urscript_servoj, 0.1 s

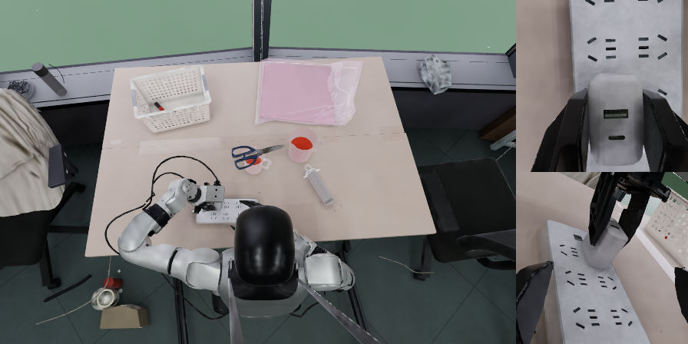R joints -9 -29 46 -23 -10 -5 13, 185 74 81, 39 92 -5, 83 -33 45, 83. L joints -48 84 -45 -22 -28 26 -62, 224 155 62, 2 -44 -90, -100 1 -2, 28. Camera -45 20 981, 39 -1 -92, 0 -100 1
servoj([-0.1494, -0.5116, 0.8071, -0.4017, -0.1801, -0.0889, 0.2330]) # right
rq_move(3) # right
servoj([-0.8317, 1.4661, -0.7831, -0.3836, -0.4939, 0.4518, -1.0754]) # left
rq_move(170) # left

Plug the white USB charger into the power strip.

rq_move(0) # right
servoj([-0.8255, 1.4649, -0.7865, -0.3832, -0.4902, 0.4474, -1.0714]) # left
rq_move(205) # left
